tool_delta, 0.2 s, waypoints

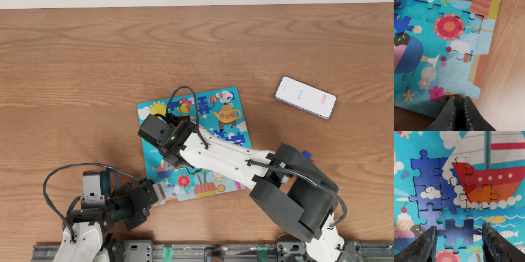R -43 847 224, 0 98 19, 99 -3 16, 41. L -127 869 110, 60 75 28, 44 -1 -90, 0. Camera 890, -1 95 33, 100 2 0

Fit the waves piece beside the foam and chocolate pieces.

R499495512498500499497 L486506502499493497500
